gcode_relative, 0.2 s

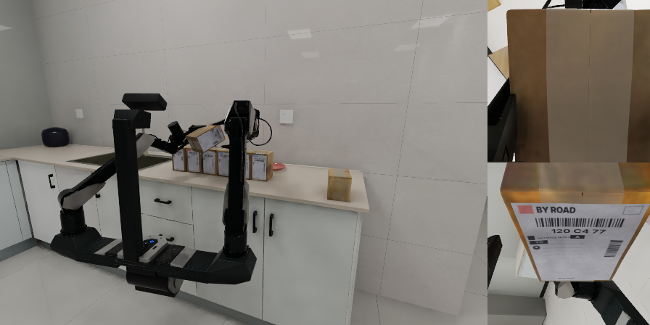R 347 -175 244, 37 92 -15, 29 -26 -92, 106. L 405 -96 240, -19 -96 22, -30 27 92, 79. Camera -737 -523 371, 95 20 -22, 21 -98 0

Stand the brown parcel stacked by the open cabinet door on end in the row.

T1 G91 G1 X0.9 Y17.4 Z-4.8 A0.4 B-0.1 C-0.1 S105.6
T2 G91 G1 X0.0 Y0.0 Z0.0 A0.0 B0.0 C0.0 S61.8
